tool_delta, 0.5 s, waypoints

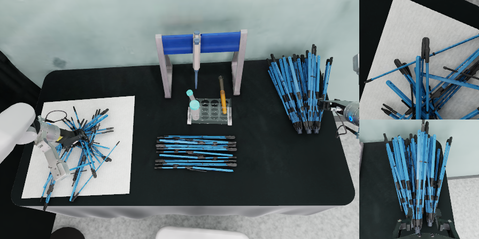R 397 694 366, 4 77 64, 100 2 -9, 40. L -430 809 307, 23 96 16, -85 28 -45, 24. Camera 876, -8 90 42, 100 9 0

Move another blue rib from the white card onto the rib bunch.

R500500500500500500499 L500500493500500500476
